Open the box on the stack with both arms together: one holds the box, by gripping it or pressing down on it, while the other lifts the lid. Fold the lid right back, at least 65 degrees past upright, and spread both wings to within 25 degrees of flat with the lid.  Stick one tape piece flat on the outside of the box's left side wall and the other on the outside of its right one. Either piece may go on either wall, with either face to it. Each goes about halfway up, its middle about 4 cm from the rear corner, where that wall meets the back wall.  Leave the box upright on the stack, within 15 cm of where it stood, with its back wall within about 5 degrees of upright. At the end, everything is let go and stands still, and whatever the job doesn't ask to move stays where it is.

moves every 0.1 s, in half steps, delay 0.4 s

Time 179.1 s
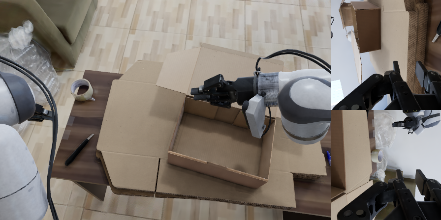C563 R518661343409537518464407507030e648610246 L403709349595530490470595507034e408611304

R414508519506500530507 L444572511497508472506
R429508520506500523500 L456562513498506475500
R424512520505500526500 L463566517499506477500
R421512523505500526500 L469566519499506477500
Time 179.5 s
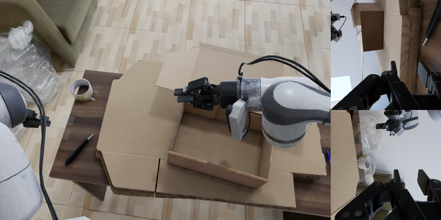C563 R506661343405526516474404505039e648621258 L395717347597519489481598504042e397625307

R412512526505500528500 L471570521498506475500
R432514523505502521500 L477554520500506481500
R434514523505502520500 L488558515501504485500
R438514521506502519500 L500558513502504489500
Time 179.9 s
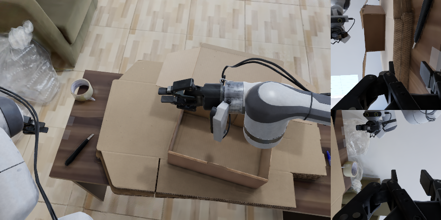C563 R495661343402515514485401503039e646634269 L389727346599509488491600500042e388641307

R456512519507504514500 L517546513503504490500
R472512518505504509500 L532536512504504492500
R488514515506504504500 L542522511504504492500
R498512511506504500500 L544512512507502496500
